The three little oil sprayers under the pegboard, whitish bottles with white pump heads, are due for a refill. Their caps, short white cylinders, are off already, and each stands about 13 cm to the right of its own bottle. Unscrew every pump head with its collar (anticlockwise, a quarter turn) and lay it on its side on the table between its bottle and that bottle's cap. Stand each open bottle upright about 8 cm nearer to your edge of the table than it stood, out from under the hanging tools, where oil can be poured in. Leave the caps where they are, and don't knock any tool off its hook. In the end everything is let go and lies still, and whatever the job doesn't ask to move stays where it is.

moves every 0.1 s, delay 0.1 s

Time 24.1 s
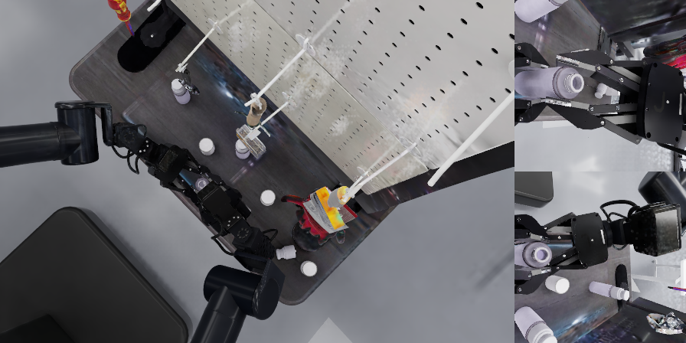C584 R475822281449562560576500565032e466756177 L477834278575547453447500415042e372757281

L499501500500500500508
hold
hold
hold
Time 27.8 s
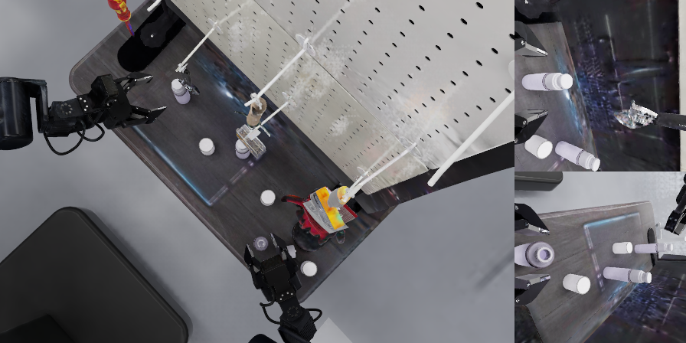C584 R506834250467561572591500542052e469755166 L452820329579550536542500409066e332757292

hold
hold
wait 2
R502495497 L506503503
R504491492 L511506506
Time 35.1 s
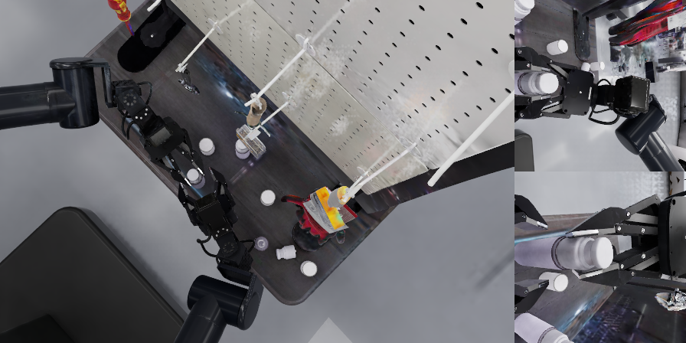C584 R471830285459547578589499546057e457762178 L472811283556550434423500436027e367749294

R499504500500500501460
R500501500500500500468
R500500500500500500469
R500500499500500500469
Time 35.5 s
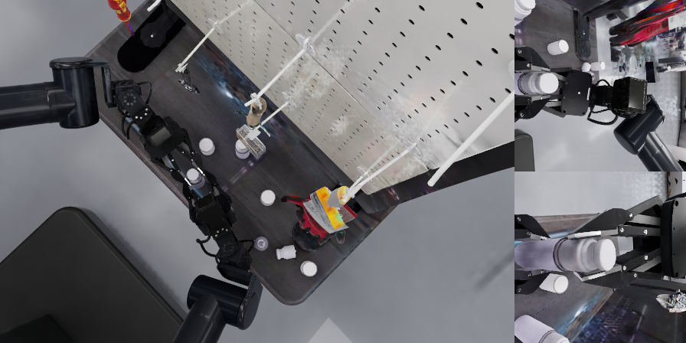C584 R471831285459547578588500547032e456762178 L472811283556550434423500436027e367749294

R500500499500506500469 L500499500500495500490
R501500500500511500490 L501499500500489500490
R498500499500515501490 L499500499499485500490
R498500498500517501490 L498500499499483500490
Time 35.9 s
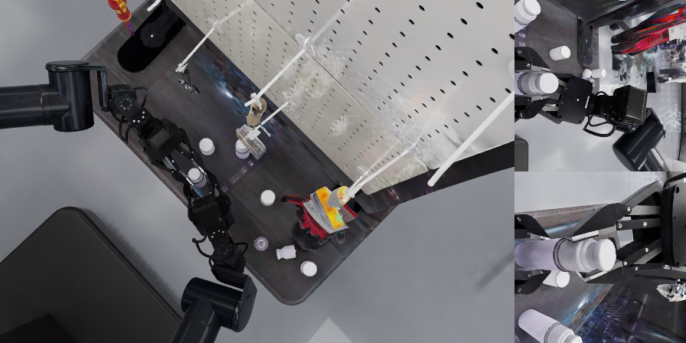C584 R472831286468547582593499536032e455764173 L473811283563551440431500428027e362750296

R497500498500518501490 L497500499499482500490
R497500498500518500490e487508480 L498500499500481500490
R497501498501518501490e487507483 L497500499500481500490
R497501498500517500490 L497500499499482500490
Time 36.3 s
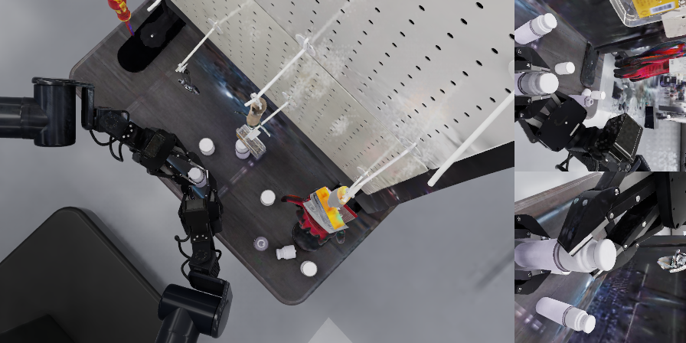C584 R473830286492547588600499509032e449768165 L474810283576550460453501412027e352752296

R496502498500518501490 L497501500499482500490
R497500499500519501490 L498498500499481500490
R497501498500517501490 L498498500499483500490
R497500499501515501490 L498498501500484500490
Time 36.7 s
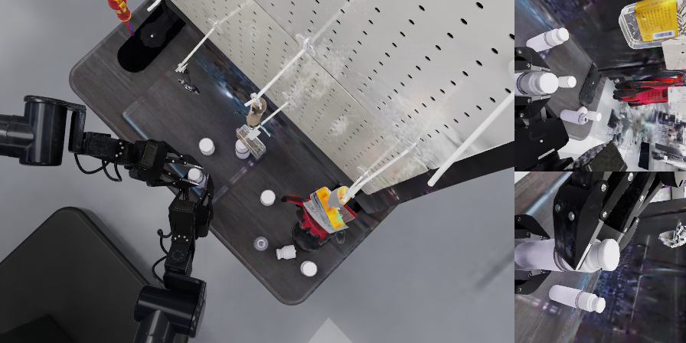C584 R473831286516547587598499483032e442770162 L473810284584550481478500402027e345756293

R498501499500510501490e496501499 L499498501500489500490e494511488
R498502499500506501490e504499498 L499498500500494500490e496508491
L500493501500497500490
L500490501
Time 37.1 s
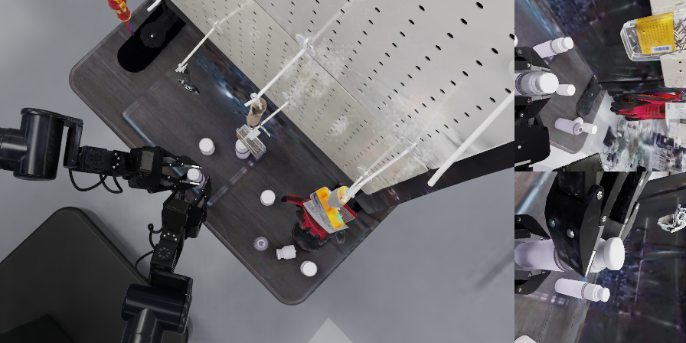C584 R473831285527547584595500469032e439771162 L473809283586550492491500400027e343759290

L500491501
L500492501
Re510497498 L500493502
Re512496498 L501491502
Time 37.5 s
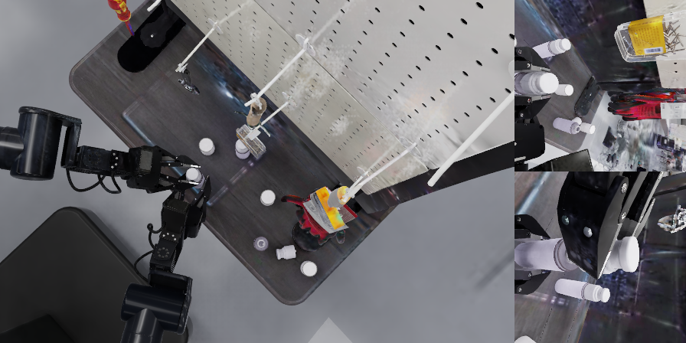C584 R473831285527547584595500469032e439771162 L473806283586550493491500400027e343759290

L500491502
L500492502
L499493502
L499496502
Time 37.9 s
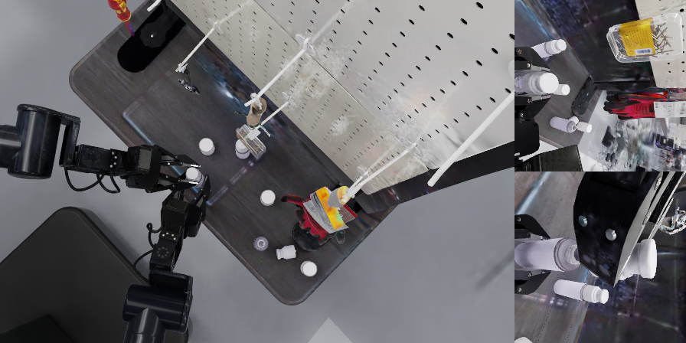C584 R472831286527546584595500470032e441771162 L473803283586550492491500400027e343758291

L500499503
L500501503
L499501502
hold
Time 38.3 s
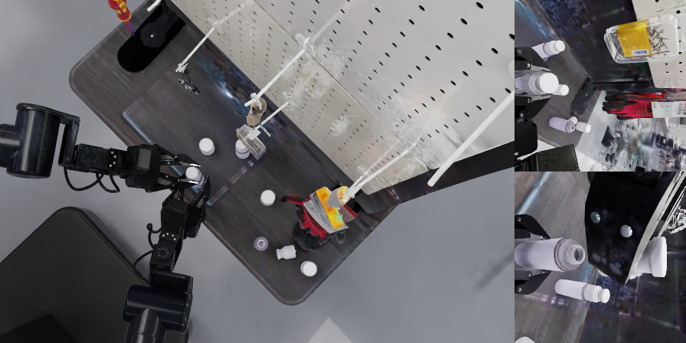C584 R472831285527547584595500469032e442770162 L473802283586550493491500400027e342757292

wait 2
R499500500500498500490 L496501505506505500490
R499500500500496500490 L493502509512511501490
R500499500500495500490 L492502512514513501490
R500499500500495500490 L493501512515513501490
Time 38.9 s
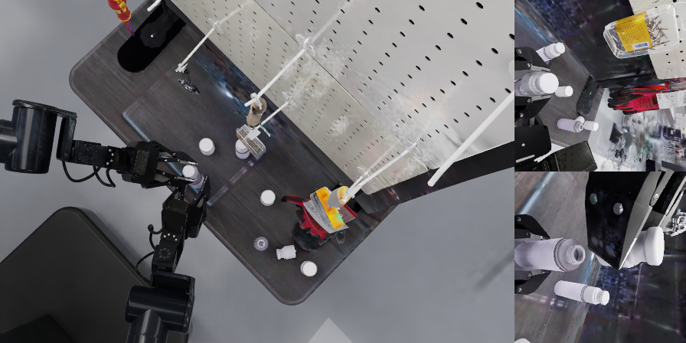C584 R472831285524547585596500473032e443770161 L471802285585551489482510402027e342755294

R500499500500495500490 L492502512515513502490
R499500501500495500490 L492501511515513501490
R499500501500496500490 L493501512515513501490
R499500500500496500490e512495500 L492503511515513502490
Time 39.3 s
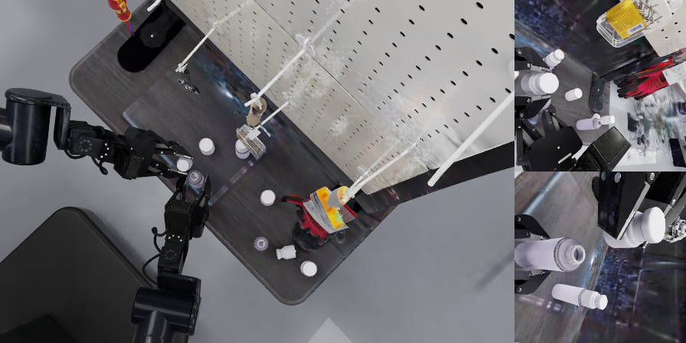C584 R472831285519547586598500479032e446769161 L468803289582556485463530412027e341749300

R499500500500495500490e513495500 L493502512515513501490
R501500500500494499490 L493503512515513501490
R499500501500495500490 L492504512515513502490
R500500500499495500490 L493504511514513502490
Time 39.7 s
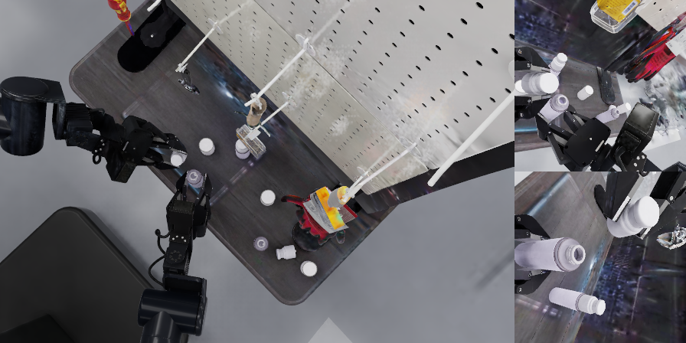C584 R472831286513546588599500485032e449768161 L465804293577561482447546428027e341745304

R499500500500495500490 L495505511514513501490
R500500500500495500490 L495506511515513501490
R499501500500495500490 L495507511515513502490
R500499501500495499490 L496508511515513502490
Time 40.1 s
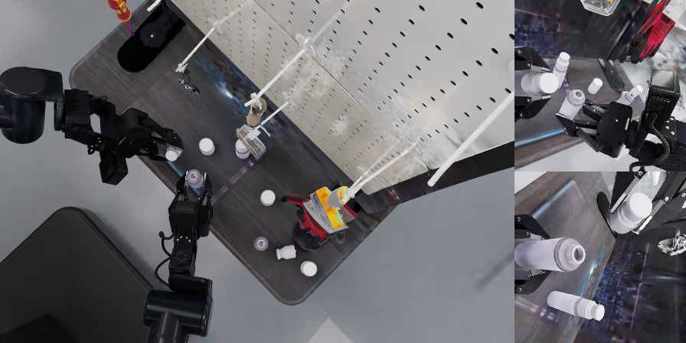C584 R472831286507547588600500492032e451767162 L463806297573566480435557451027e342741306

R500500500500495499490 L497509511515513501490
R500500500500495500490 L497509509514513501490
R500500500500495500490 L498509508514513502490
R499500500500496500490 L499510508515513502490
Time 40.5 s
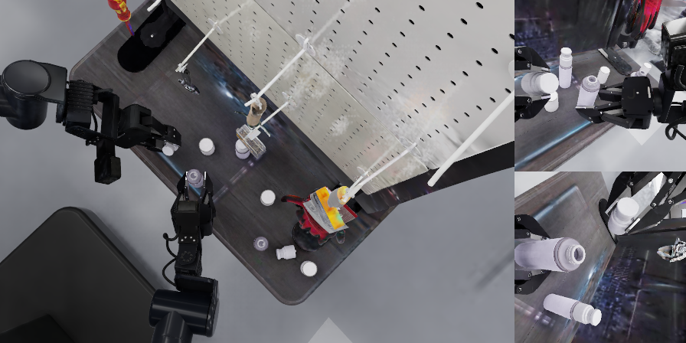C584 R472830286501546589600500499032e453766162 L461809300568571481427564477027e344738308

R499500500499496500490 L500510507515513501490e509499500
R499500500499495500490 L499511507514513502490e509500499
R500500500500495500490 L500512507514513502490
R500500500500495499490 L501512508515513501490
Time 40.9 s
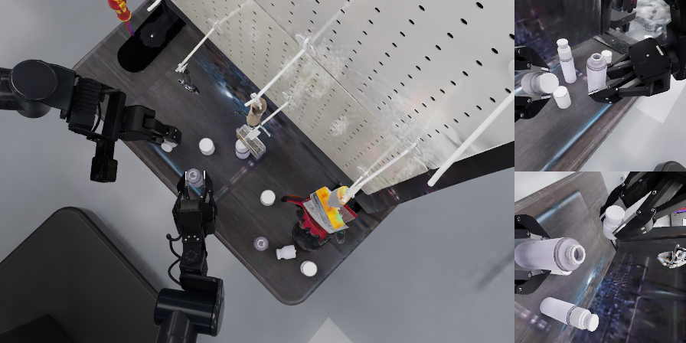C584 R471830286495547588600500505032e455765163 L461814303563576484423564505027e348737308

R500501499500495499490 L501512507514513501490
R500500500500495500490 L501512506514513501490
R500501500500495500490 L502512506515513501490
R500499500500495500490 L502512505515513502490
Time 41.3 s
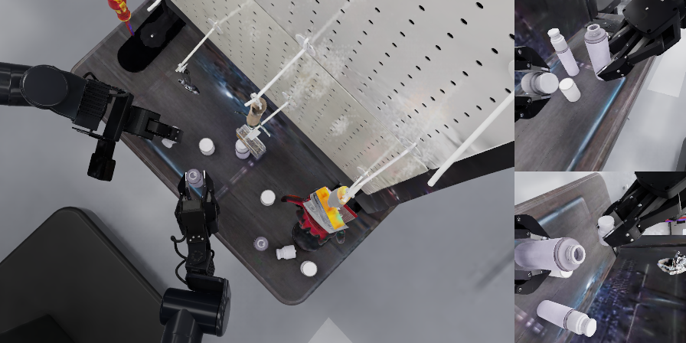C584 R471830286490547588599500512032e456764164 L461819306559580489426559532027e353736308

R499500500500495500490 L503512505514514502490
R499500500500495500490 L503512506514514501490
R500501500500495500490 L502513507515513501490
R499499501500495500490 L502513505515513502490
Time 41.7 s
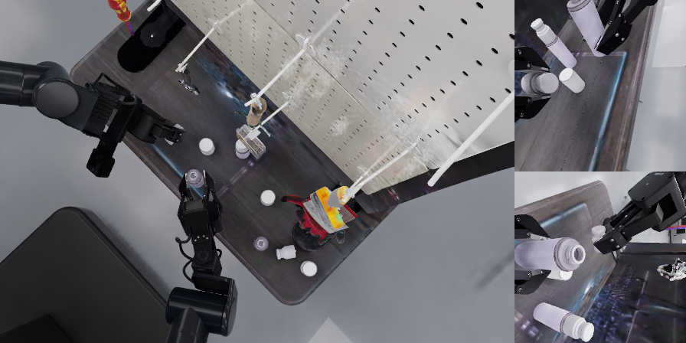C584 R471830286484546587598500519032e457763166 L462824308556583495434548557027e359734308

R499499501500495500490 L502513504514513502490
R498499501500495500490 L503513505514514501490
R499500501500495500490 L501514506515514501490
R498500501500495500490 L501515506515513502490
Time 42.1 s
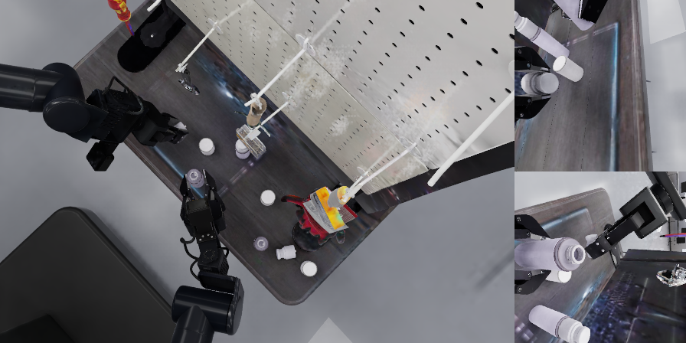C584 R471830286478546586597500525032e459762168 L462829311555584502446533577027e364734306

R499500501500495500490 L503516506514513502490
R498500501500495500490 L504517506514513501490
R499500501500496499490 L503517505512511501490
R498500501500495500490 L502518503510509502490
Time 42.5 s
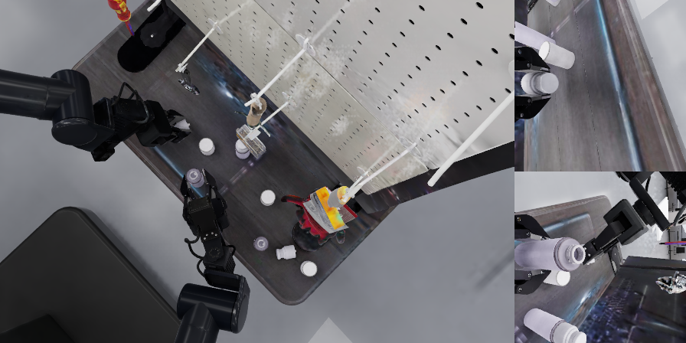C584 R471830286473546584595500531032e459761170 L464836313554584509461515591027e369735304

R498500500500495500490 L502517502508507501490
R499499501500495500490 L502516500506506501490
R499500500500497500490 L500510500503503501490
R499500501500497500490 L501508500502502500490
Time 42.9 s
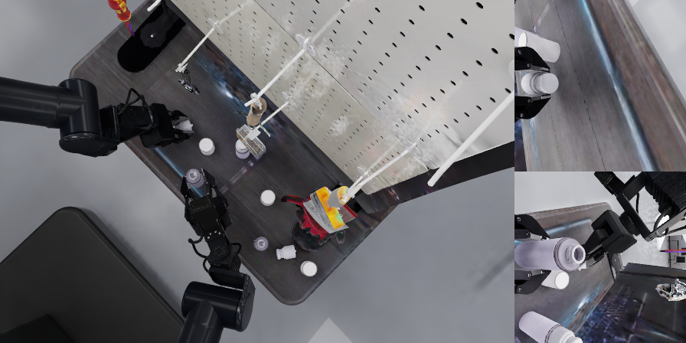C584 R471830286467546582593500537032e460761173 L465841314554583512469506595027e373737300

R498500500499496500490 L502509501502502500490
R499499501500497500490 L500509499
R499499501500497500490 L500507499502502501490
R498501500500496500490 L501507500503502500490
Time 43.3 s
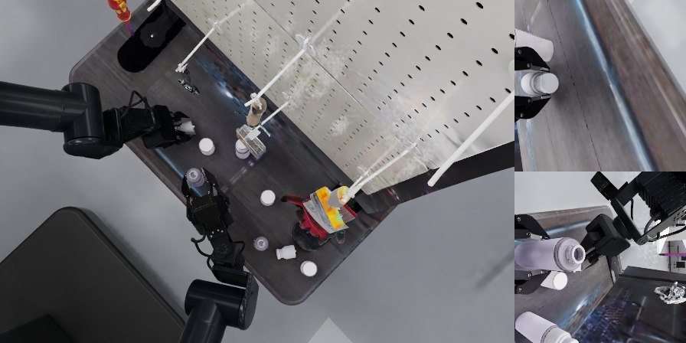C584 R471830286464547581591500541032e461760174 L465844314554583513471504596027e375739298

R498500501500497500490 L501507500
R499500501500497500490 L500508499501502501514
R498500500500495500490 L500508501502502501513
R499500500500497500490 L500505500502501500511e500507495
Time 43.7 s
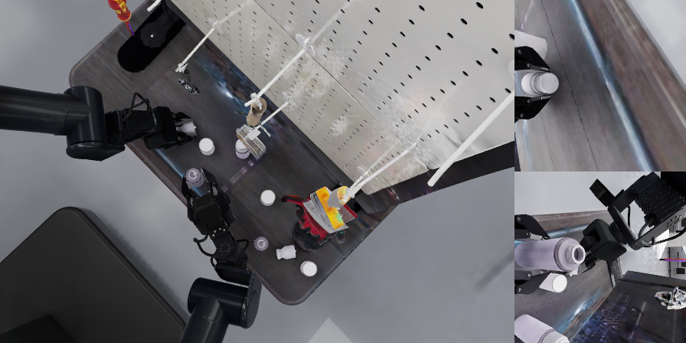C584 R470830286460546579589500545032e461759177 L466846315554583514473501596031e376740296

L499503499
hold
hold
hold
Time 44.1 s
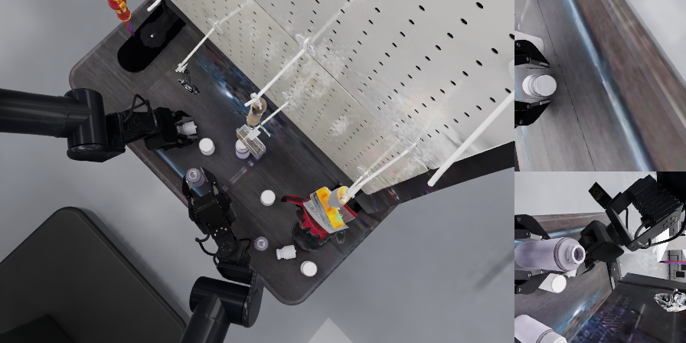C584 R470830286459546579589500546032e461759178 L466847314555583514474500597038e376741296

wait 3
L496487499498498501500
L491474498495495502500
L495467497490491502500
L498470496487488502500
L501477493487487503500
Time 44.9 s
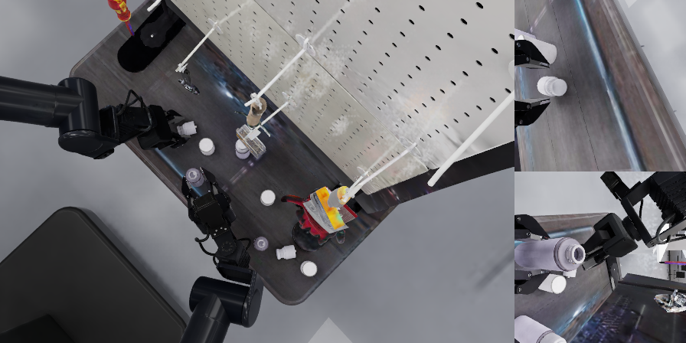C584 R470830286459546579589500546032e461759178 L462839313550586511465509593038e372736301

L501483493487487503500
L503487492486487503500
L502489494486487503500
L502490494487487503500
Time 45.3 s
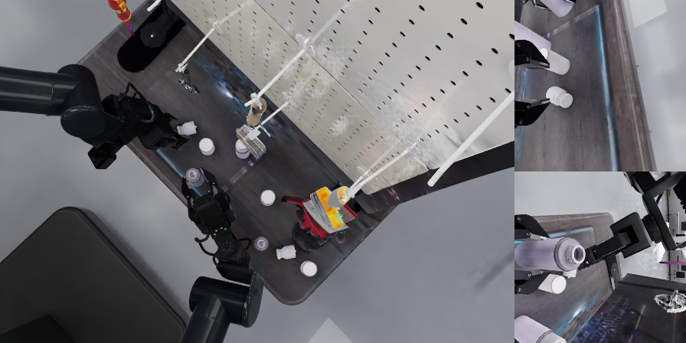C584 R470830286459546579589500546032e461759178 L462833309544590502447524581038e371734303

L502491493487487504500
L502491492486486504520
L503491493486486503520
L502492493486487503514
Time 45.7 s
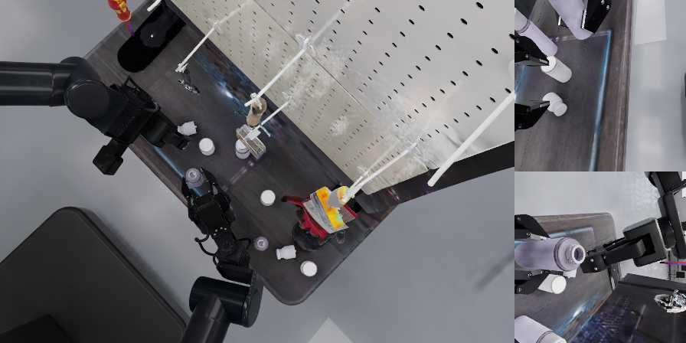C584 R470830286459546579589500546032e461759178 L462829307540591492431535563049e372734303

L502492493486487504500
L502492492486487504500
L502492492487487503500
L501493493486487503500
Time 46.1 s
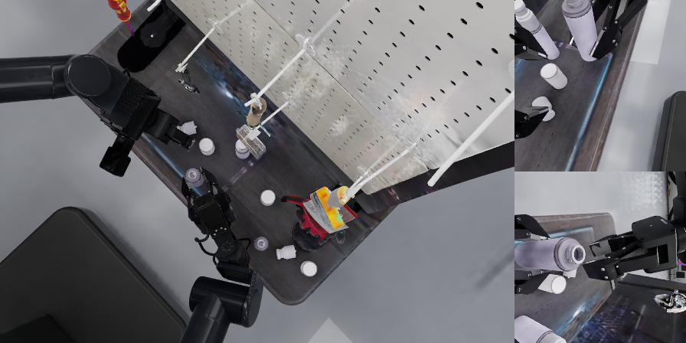C584 R470830286459546579589500546032e461759178 L463826304537591481419542541058e372736301

L501493494486486504500
L501493494486486504500
L502493492486487503500
L500494494486487504500
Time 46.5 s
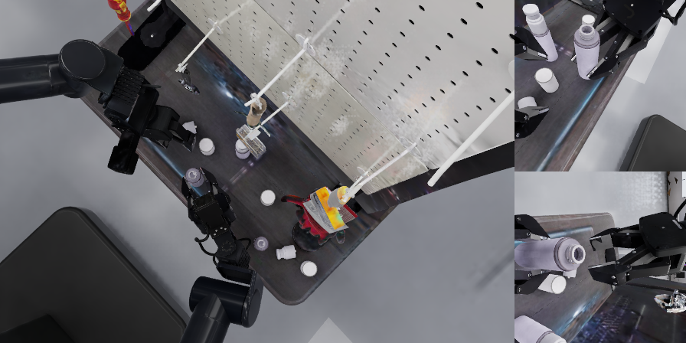C584 R470830286459546579589500546032e461759178 L463822301537588470411543516058e371738301

L500493494486486504500
L501492493486486504500e488512498
L500492492486487504500
L501492490485486503500
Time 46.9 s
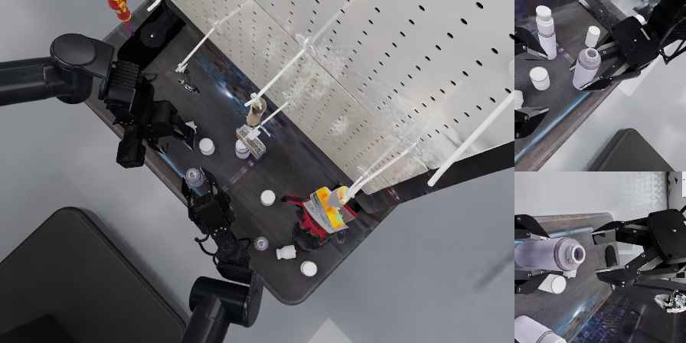C584 R470830286459546579589500546032e461759178 L464819299539583461408538490058e368741300

L500492491486487503500
L500492491486487504500
L501492492486487504500
L501491491486487503500
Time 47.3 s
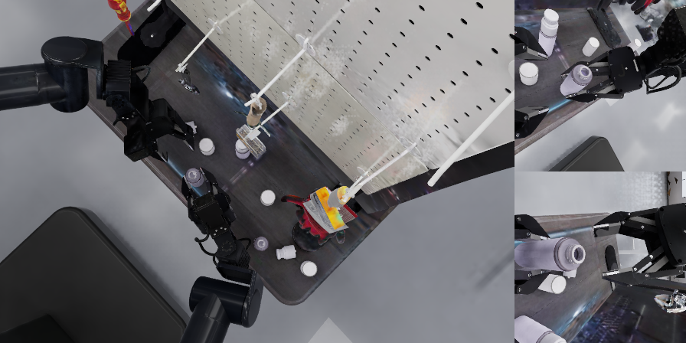C584 R470830286459546579589500546032e461759178 L464816296543577452411528464058e364744300

L501492491486487504500
L502493489486487504500
L503493488486487503500
L505496486487488503500
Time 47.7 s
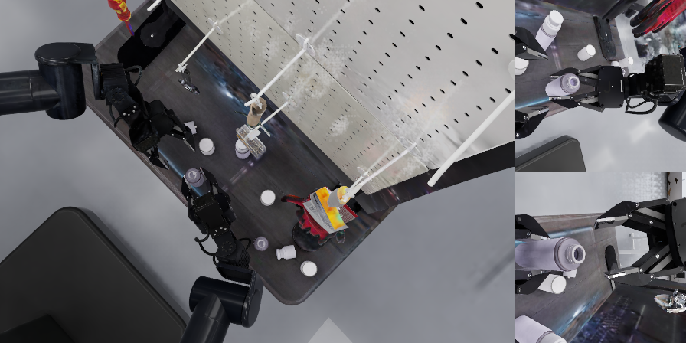C584 R470830286459546579589500546032e461759178 L465813293549569447419514443058e360747299

L507499486488489503500
L509502486492493502500
L509505487495496501500
L506504492497498500500
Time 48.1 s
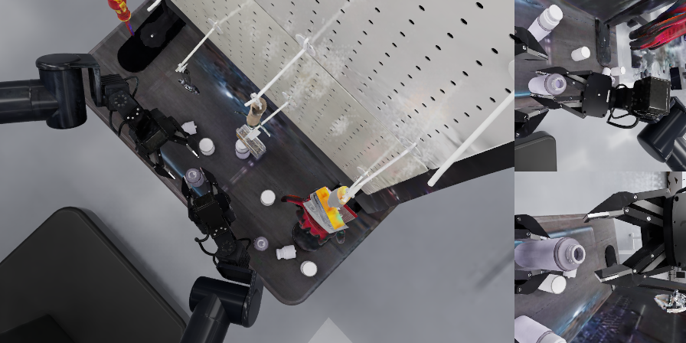C584 R470830286459546579589500546032e461759178 L468813288554563445427503432058e359749297

L504505494
L505505495499499500500
L505504494
L504503494
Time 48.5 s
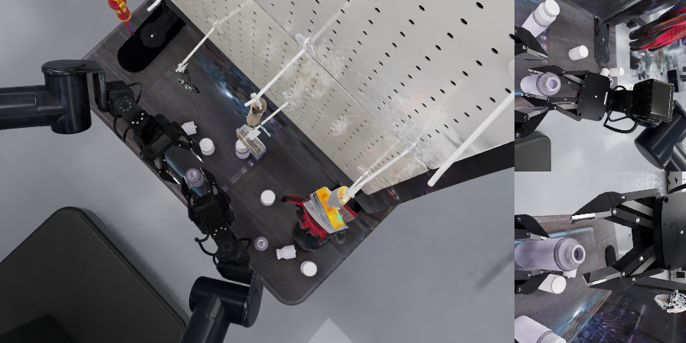C584 R470830286459546579589500546032e461759178 L469815286555562444428502431058e361750295

L504504495499499501500
L504505495
L504505495
L504505494499499500500
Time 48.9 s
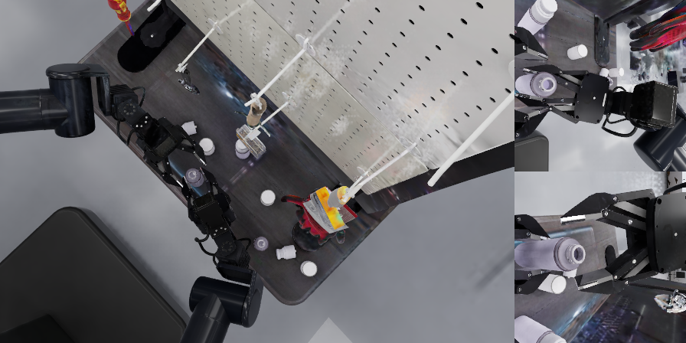C584 R470830286459546579589500546032e461759178 L471816285555562444429501430058e362751294

L503503496
L501501497
hold
hold
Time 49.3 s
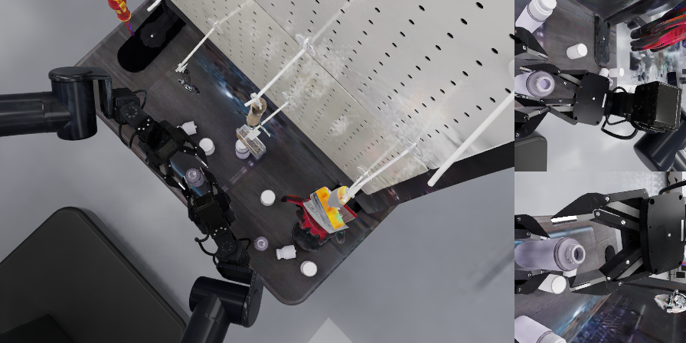C584 R470830286459546579589500546032e461759178 L471817284556562444429500429058e363751293

L502500498500500500460
L503501497500500500460
L502501497500500500460
L501500499500500500470
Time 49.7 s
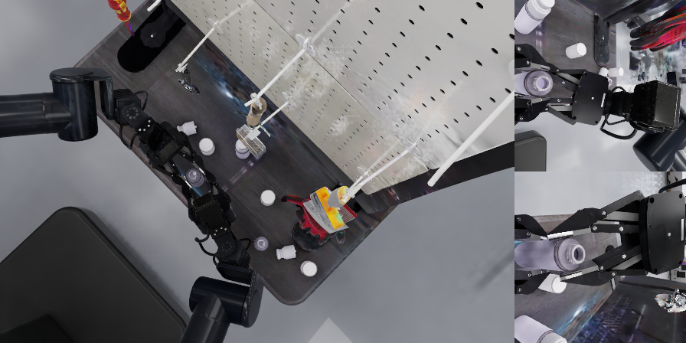C584 R470830286459547579589500546032e461759178 L472817283555562444429500429032e364751293

L501500499500500500470
L501500499500500500470
R499499501500499500528
R499499501500499500528
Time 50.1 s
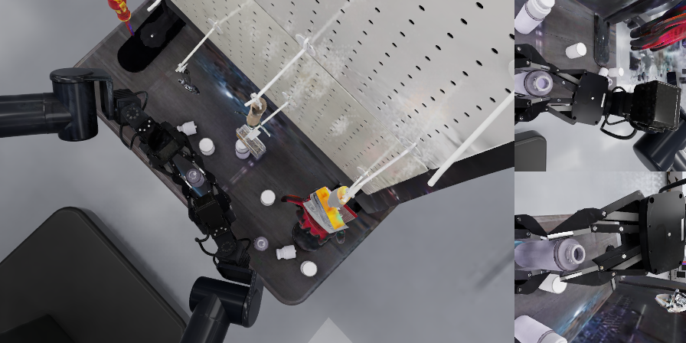C584 R470830286459547578589500546033e461759178 L472817283555562444429500429032e364752293

R500499501500500500524
R503500500500501499507
R503501499
R501501499
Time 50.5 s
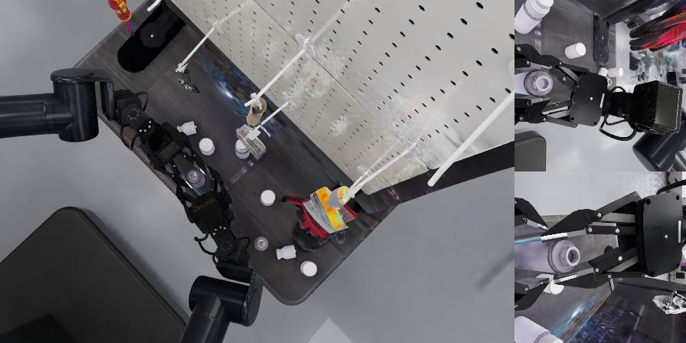C584 R470830286459546579588499547058e461759178 L472817283556562444429500429032e364751293

hold
R505496491 L495499510
R509491483 L489499520
R511487481499505500500 L484503530500497500490
R509485485500509500500 L482507533500494500490
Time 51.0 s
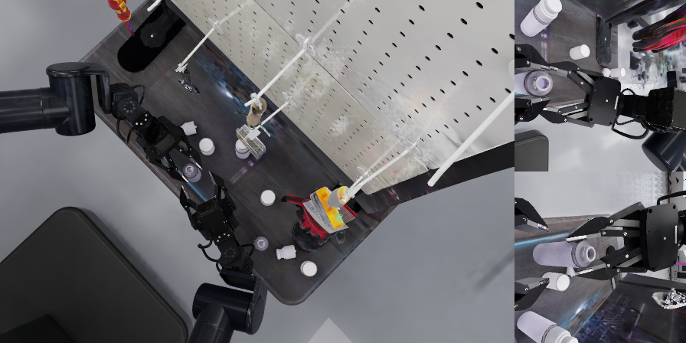C584 R473828282460547579589500545058e463759172 L470817287556562444429500429032e362751294

R503489491501506501500 L486507521500495500490
R501493497500509501500 L486508519500495500490
R502492501499516500500 L485509520500494499490
R500491502500517500500 L483512525500493500490
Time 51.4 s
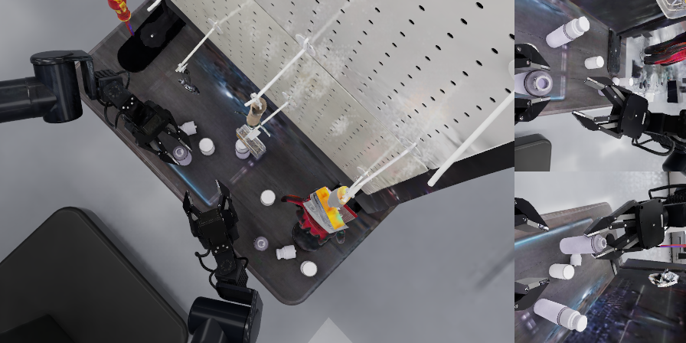C584 R476824279473548583595500531058e464759162 L464820297560561448434500424032e358751296

R498492503500517500500 L483512523499493501490
R501494505500518500500 L486509521500494500490
R502493507500518501500 L486509519500494500490
R506494510500518501509 L487508517500495500490
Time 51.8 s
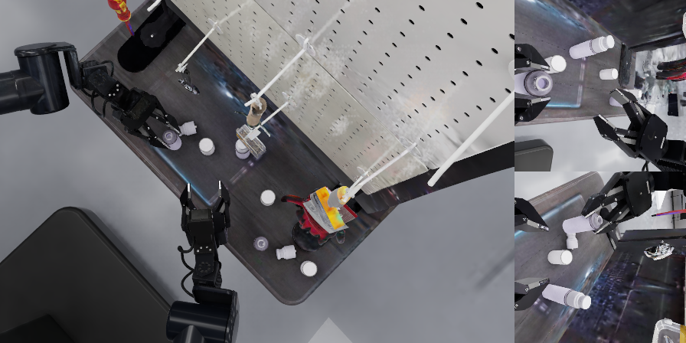C584 R477822280496549587600500505058e460761156 L458824305564562454441500419032e354752296

R510493513500517500509 L488508516500496500490
R513495513500514500506 L490507515500496500490
R514496512500511501500 L491506514500496500490
R515498510500509501500 L492506512500496500490
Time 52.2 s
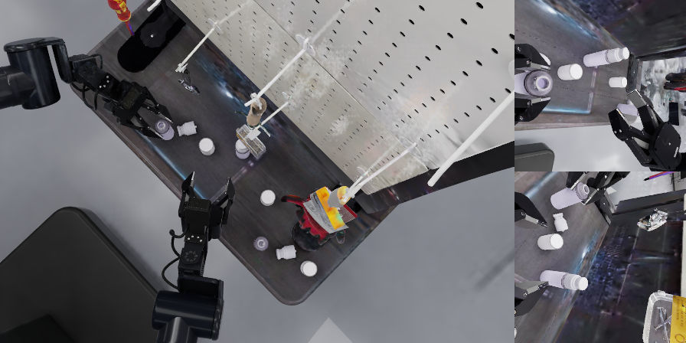C584 R481821285515550586599500483065e456764159 L454827311566562458446500416032e352752296

R516497510500507500500 L492506511500497500490
R514498509500506500500 L493507509
R513498509500506500500 L494507508500499500490
R511499508500505500500 L497507506
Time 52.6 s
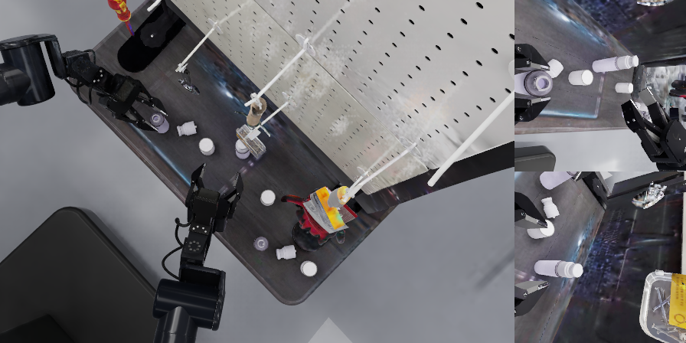C584 R486820288523550584596500474065e454765163 L450830315568562460449500414032e352752296

R510498506501504500500 L498506505
R508498504 L499504503
R507498504500502499500 L499503502
R507498505500503499500 L499503503
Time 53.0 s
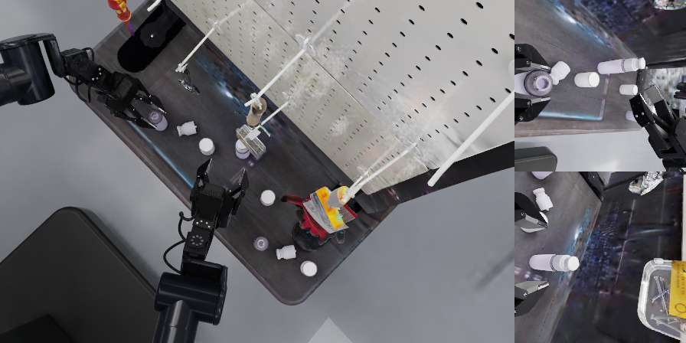C584 R489821290526550583595500469065e454765166 L449832317568562460449500414032e354753295

R506498504 L499503503
R506499504500502500500 L499503503500499499526
R508498504500503500500 L499503502500500499526
R505497504 L499503501500500500522
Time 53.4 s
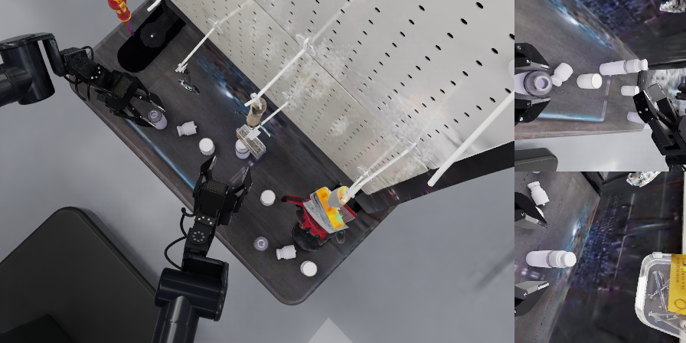C584 R491821291529550582594500467065e454765168 L449833318568562460450500414042e356753294

R503498502 L501501500500500500507
R502499501
R502499500
R501498501
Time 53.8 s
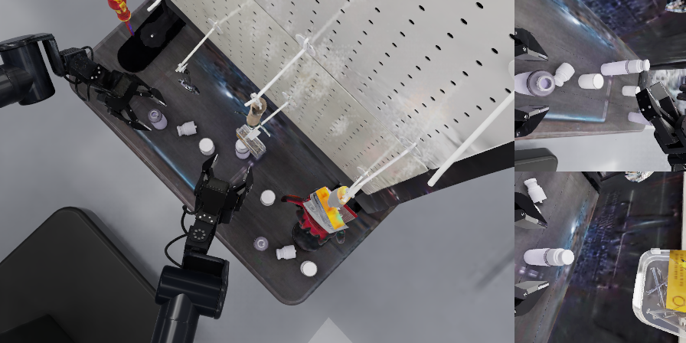C584 R492821292530550581594500466065e454765169 L449834318568562460450500413056e357753294

R501498501
R501498501
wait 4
R502504506 L495496503
R505507511 L491491505
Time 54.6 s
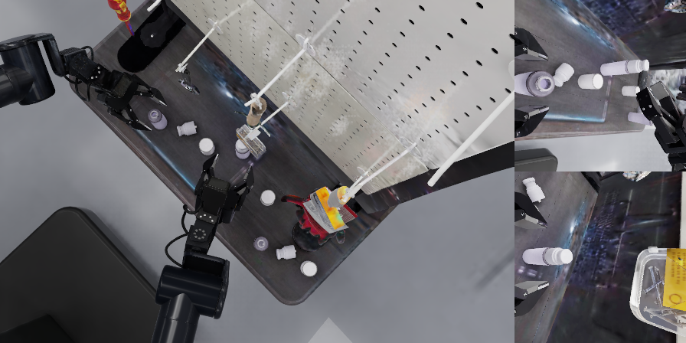C584 R492820293530550581594500465065e453765170 L449834318568561460450500414056e357753294

R505509512 L488489507
R505509511 L488490507
R504509510 L488488507
R504507509 L488485507
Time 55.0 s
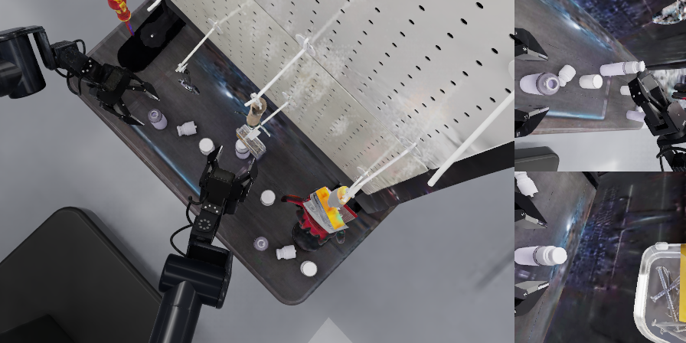C584 R494823297530550581594500465065e453764176 L445829321568561460449500414056e350752297

R502505505e507494508 L492490505
R502504505e508494507 L494491503
R504506505 L494490501
R502505503 L495492502
